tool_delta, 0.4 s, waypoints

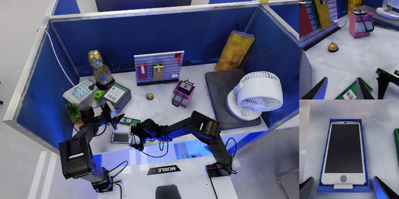R -104 927 350, -81 58 4, 5 -1 100, 80. L -159 798 454, 79 25 56, 57 0 -82, 40. Camera 939, 0 83 56, 100 0 0

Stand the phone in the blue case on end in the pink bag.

R501501501500500500442 L500500500500500500499
